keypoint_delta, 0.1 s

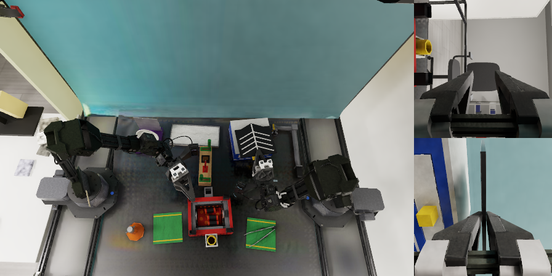R 209 917 386, -15 1 99, 0 -100 1, 4. L -43 830 195, 59 0 -81, 0 -100 0, 26. Camera 1034, 1 90 44, 100 -1 0

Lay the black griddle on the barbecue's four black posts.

R525485501443495485444504485 L500500500500495500500504500
